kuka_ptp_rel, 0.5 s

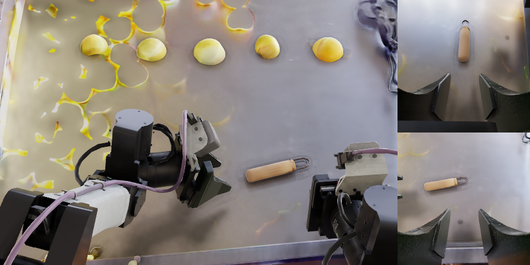R joints -6 83 32 29 -9 -4, 400 -223 106, 93 7 -36, 8 -100 0, 48. L joints -15 127 73 26 54 22, 467 -54 53, 29 -92 -27, -95 -30 2, 48. Camera -1 1 852, 57 -2 -82, -1 -100 2

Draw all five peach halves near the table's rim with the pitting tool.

R: PTP_REL {A1 0.49, A2 -1.14, A3 0.03, A4 1.33, A5 1.72, A6 0.98}
R: GRIP(47.4)
L: PTP_REL {A1 -0.90, A2 1.32, A3 1.42, A4 0.82, A5 -0.41, A6 -0.49}
